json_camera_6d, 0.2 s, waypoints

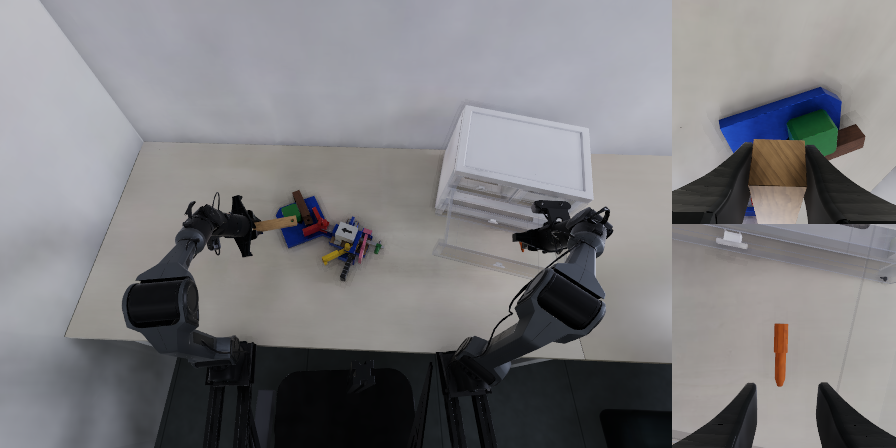R 526 54 927, 2 22 97, 100 8 -4, 32. L -225 10 978, 32 6 95, -21 -97 14, 26. Camera 992, -1 -46 -89
{"right": {"position": [0.526, 0.054, 0.927], "rotation": [0.086, -0.972, 0.220, 0.996, 0.078, -0.042], "gripper": 0.032}, "left": {"position": [-0.225, 0.010, 0.978], "rotation": [-0.925, 0.241, 0.294, -0.209, -0.968, 0.136], "gripper": 0.026}}

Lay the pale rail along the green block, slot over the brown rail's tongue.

{"right": {"position": [0.526, 0.054, 0.927], "rotation": [0.085, -0.972, 0.220, 0.996, 0.078, -0.041], "gripper": 0.032}, "left": {"position": [-0.211, 0.011, 0.981], "rotation": [-0.840, 0.418, 0.347, -0.340, -0.902, 0.265], "gripper": 0.014}}
